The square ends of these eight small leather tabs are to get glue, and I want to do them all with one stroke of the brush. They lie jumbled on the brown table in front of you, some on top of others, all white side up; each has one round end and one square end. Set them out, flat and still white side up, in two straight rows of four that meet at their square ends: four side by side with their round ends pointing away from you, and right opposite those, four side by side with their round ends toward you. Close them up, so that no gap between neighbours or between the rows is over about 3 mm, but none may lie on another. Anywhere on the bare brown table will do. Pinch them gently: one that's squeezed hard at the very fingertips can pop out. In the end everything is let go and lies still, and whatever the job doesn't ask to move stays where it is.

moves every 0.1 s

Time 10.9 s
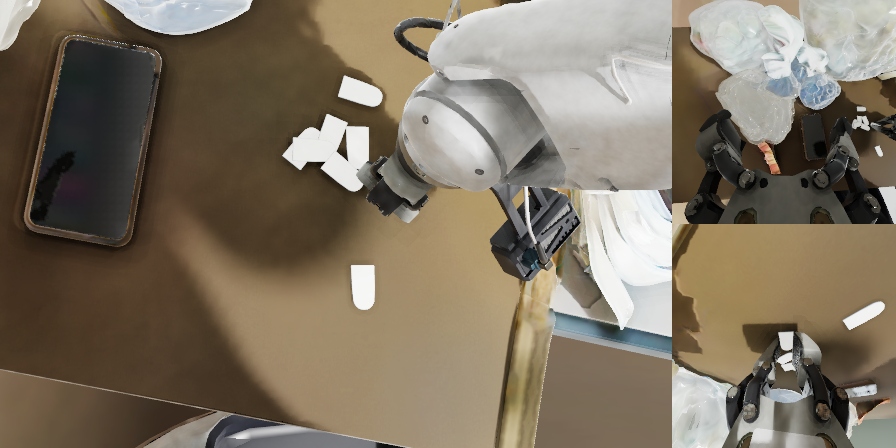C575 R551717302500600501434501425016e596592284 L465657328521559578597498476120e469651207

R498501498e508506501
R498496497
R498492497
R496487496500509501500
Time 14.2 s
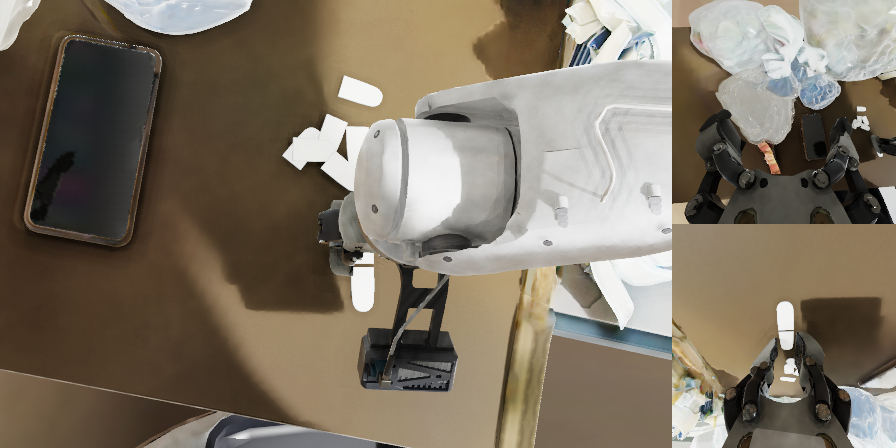C575 R545717289500600501400500502024e605605284 L465657328521559578597498476120e469651207

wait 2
R500499500
R500498500
R500495500
R500492499e490480503
R499491503500512501500e494484503
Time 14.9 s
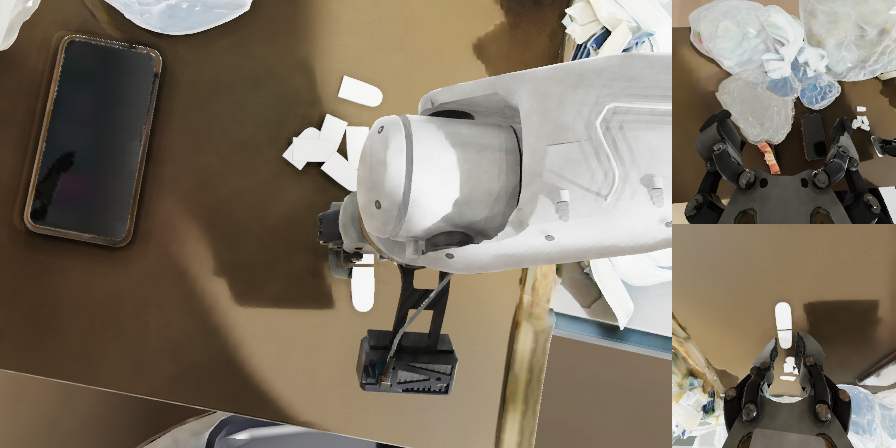C575 R544715289500600500400500506024e604602285 L465657328521559578597498476120e469651207

R501492509501523500500
R499493511500537500500
R496493510500547501500e509511498
R495496510500550502500e506511498
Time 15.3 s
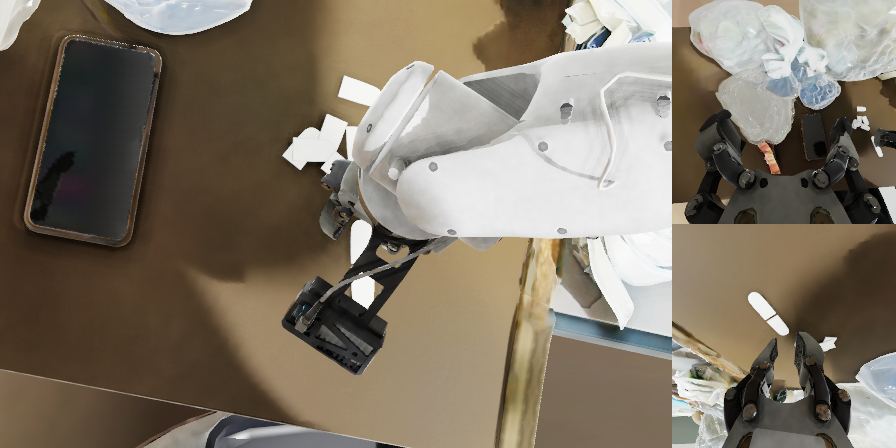C575 R544712293500600502420498560024e607604284 L465657328521559578597498476120e469651207

R497499511500549501500
R498501511500549501500
R497501510500549501500
R497501511499549500500
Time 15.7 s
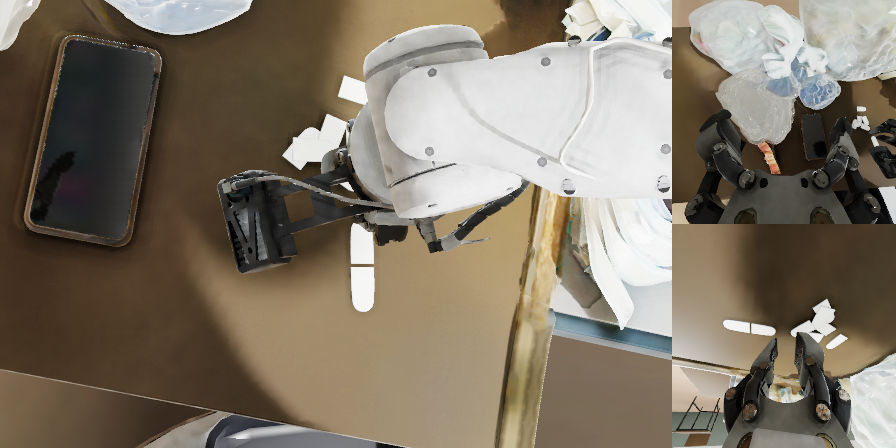C575 R543712298501600503483497598024e608611283 L465657328521559578597498476120e469651207

R496502510499549500500e502527490
R496503510500547501500e501527489
R495505505499544502500
R498505505499532500500
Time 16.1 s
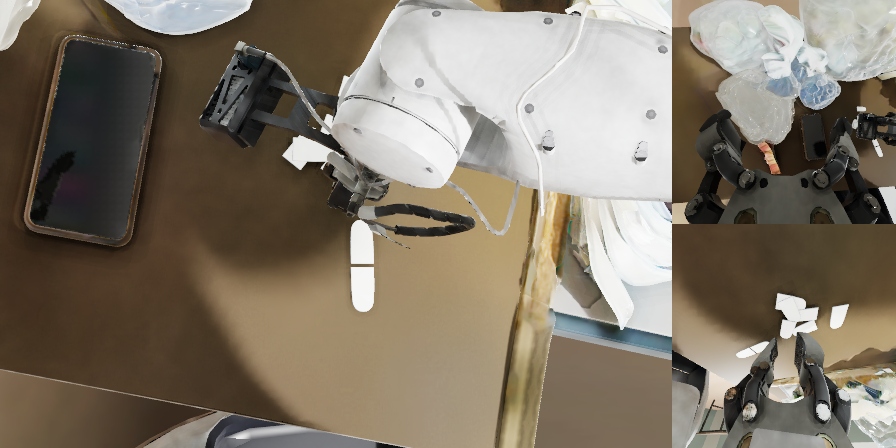C575 R542713302503600503547496588024e608619279 L465657328521559578597498476120e469651207

R497504503499522500500
R497503500499511500500
R499501499
hold
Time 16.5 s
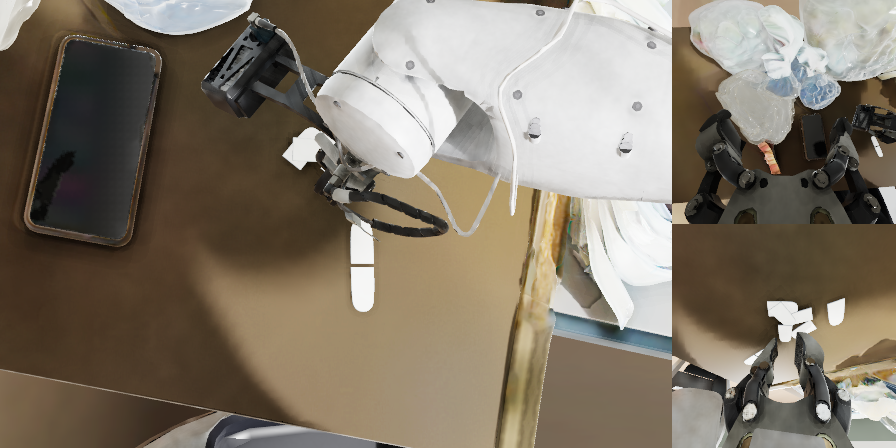C575 R541714303503600502560496580024e606621278 L465657328521559578597498476120e469651207

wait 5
R499505500
R499509501500501500500
R499509501
R500507500
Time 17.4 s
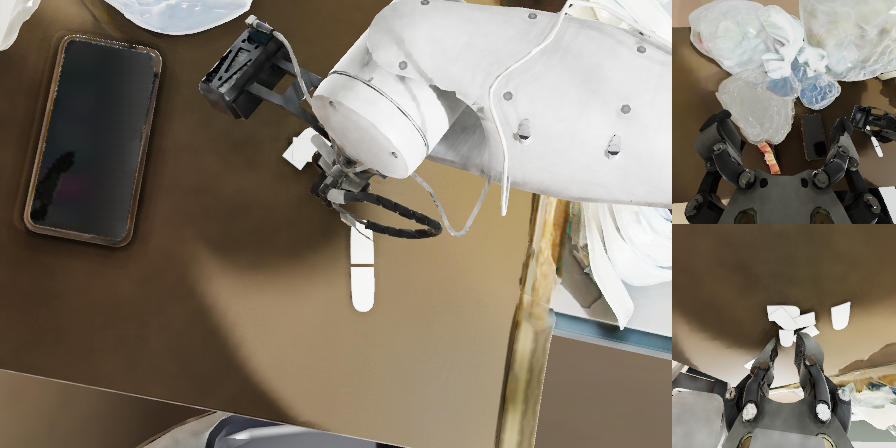C575 R541716303503600501560497580024e605622278 L465657328521559578597498476120e469651207

R500504501
R500503501
R500501501501500500489
R500501501501500500489
